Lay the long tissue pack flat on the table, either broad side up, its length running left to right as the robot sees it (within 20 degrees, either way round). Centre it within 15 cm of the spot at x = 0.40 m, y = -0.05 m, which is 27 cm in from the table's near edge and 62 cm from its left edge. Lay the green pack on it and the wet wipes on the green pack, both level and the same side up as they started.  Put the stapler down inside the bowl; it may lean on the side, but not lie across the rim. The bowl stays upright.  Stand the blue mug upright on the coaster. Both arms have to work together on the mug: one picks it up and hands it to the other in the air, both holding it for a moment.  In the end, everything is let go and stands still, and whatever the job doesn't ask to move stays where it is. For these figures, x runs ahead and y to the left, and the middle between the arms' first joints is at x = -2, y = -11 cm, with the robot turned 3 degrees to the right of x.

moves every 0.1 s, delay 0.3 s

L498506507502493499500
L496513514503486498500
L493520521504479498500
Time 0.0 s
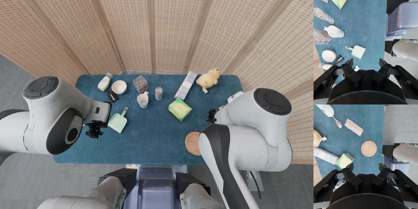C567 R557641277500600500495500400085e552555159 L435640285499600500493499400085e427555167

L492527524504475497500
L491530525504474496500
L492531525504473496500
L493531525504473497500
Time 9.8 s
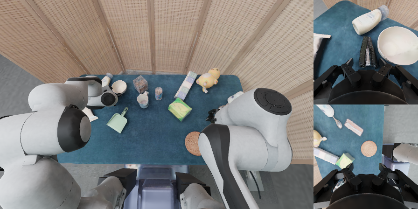C567 R557641277500600500495500400085e552555159 L408714352471586541583502556085e427575263

hold
L501500500500499498460
L500500500500499499460
L500500500500499499460
L500500500500500499460
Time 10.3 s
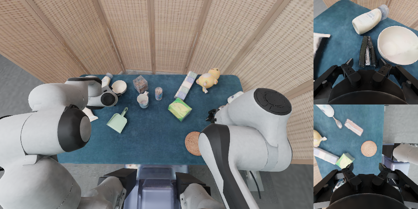C567 R557641277500600500495500400085e552555159 L409714352471586541583501556081e427575263

L499500500500500499460
L498501498499499500460
L497502497499499500460
L498502497499499500460
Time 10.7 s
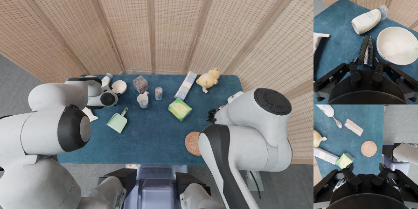C567 R557641277500600500495500400085e552555159 L409713353472586542583500556046e427575263

L498502497499500500460
L498502497
L498502497
L498502497
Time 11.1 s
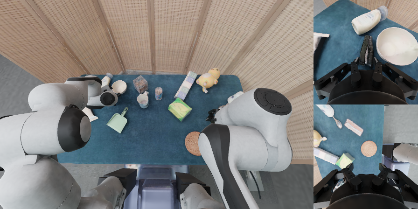C567 R557641277500600500495500400085e552555159 L409713353472586542582499557046e427574262

L498502497
L502499490
L506495482
L510483474
L514472467
L513456470
L509442477
L505437485497501501490
L501446486496502502490
L499450485492503500490
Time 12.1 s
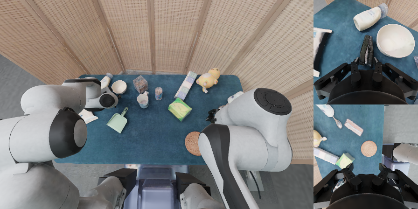C567 R557641277500600500495500400085e552555159 L412709348474588541582498558046e426570258

L498463482491503501490
L501460484488504499490
L504454486486504497490
L512454497484505495490
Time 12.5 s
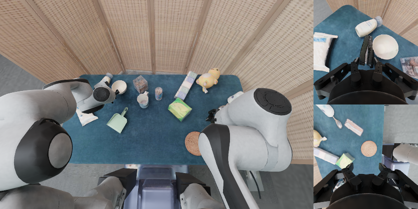C567 R557641277500600500495500400085e552555159 L413694348477589538581496559046e425561247

L519456506484506494490
L526469518484506494490
L531481528484506494490
L526492523487506495490
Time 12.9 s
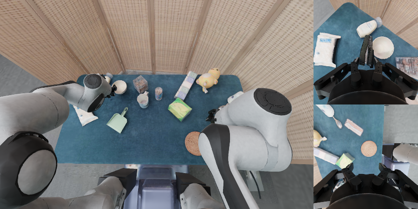C567 R557641277500600500495500400085e552555159 L414683349483595527580497560046e423558242

L526505527486506494490
L526513529485506493490
L521512523487506494490
L520522521487506493490
